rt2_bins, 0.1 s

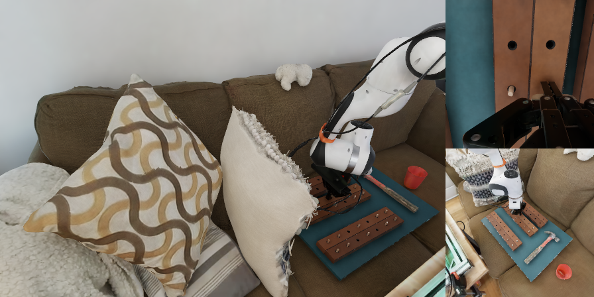R 488 -15 85, 3 0 -100, 100 5 3, 5. Camera 1 733 880, 70 -37 -60, -43 -90 5

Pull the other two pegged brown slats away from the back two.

0 124 128 128 128 128 128 255
